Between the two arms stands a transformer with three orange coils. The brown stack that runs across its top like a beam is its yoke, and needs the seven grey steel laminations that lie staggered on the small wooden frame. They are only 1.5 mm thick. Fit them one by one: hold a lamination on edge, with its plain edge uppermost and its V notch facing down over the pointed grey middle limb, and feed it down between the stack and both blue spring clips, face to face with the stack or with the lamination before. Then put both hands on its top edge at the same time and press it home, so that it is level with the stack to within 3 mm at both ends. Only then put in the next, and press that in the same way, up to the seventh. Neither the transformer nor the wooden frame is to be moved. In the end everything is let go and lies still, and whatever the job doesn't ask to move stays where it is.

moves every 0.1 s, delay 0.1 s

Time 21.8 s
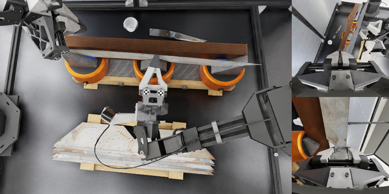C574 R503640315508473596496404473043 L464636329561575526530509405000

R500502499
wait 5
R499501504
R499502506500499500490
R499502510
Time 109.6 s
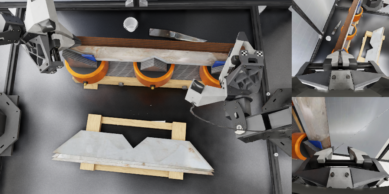C574 R552640324508514599499401514055 L457649327562574526530509405000

R497510499 L500518496
R497510499 L500518495
R497508499 L500515495
R497507499 L501515496
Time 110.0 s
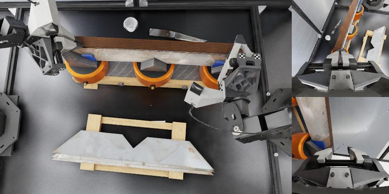C574 R551643324508514599499401514055 L458652327562574526530509405000

R497508499 L502515496
R498507499 L501513495
R497506499 L500511495
R497506499 L499511495
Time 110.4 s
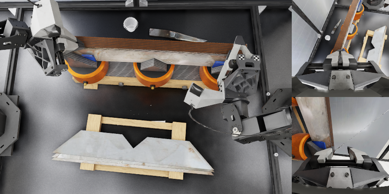C574 R551643324507513599500401513054 L458653327562574527530509405000

R498507500 L499511495499502502500
R498506500 L499511495499502502500
R498506500 L499511495499501503500
R498506500 L498510495499501503500
